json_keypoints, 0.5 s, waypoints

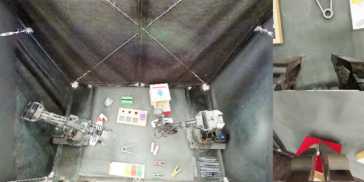R 99 -188 74, 51 -23 -83, -10 94 -33, 3. L -50 240 150, -6 -33 -94, -98 21 -1, 53. Camera -231 -4 1239, 44 2 -90, 3 -100 -1
{"right": {"points": [38.2, -159.8, 173.4, 100.0, -198.6, 77.5, 97.7, -177.3, 70.1]}, "left": {"points": [-41.9, 279.4, 262.9, -85.2, 247.1, 149.7, -13.8, 232.0, 150.2]}}

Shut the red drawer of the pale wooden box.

{"right": {"points": [63.0, -157.0, 152.4, 128.0, -196.6, 58.9, 125.6, -175.7, 51.1]}, "left": {"points": [-41.1, 280.1, 263.2, -84.9, 246.8, 150.4, -13.5, 231.8, 150.8]}}
